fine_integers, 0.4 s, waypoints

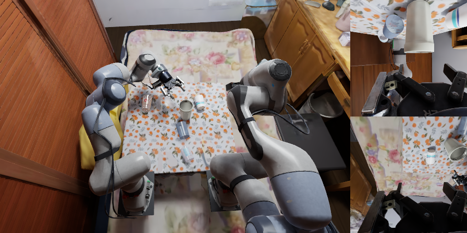R 355 -301 388, 49 2 -87, -3 100 0, 88. L 493 -22 171, -76 -57 -31, 60 -80 0, 88. Camera -186 16 1102, 49 0 -87, -5 -100 -2
35521,-30058,38793,-335,26333,129,8796,49289,-2177,17137,21575,7251,-15685,8756

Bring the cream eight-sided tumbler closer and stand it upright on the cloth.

done
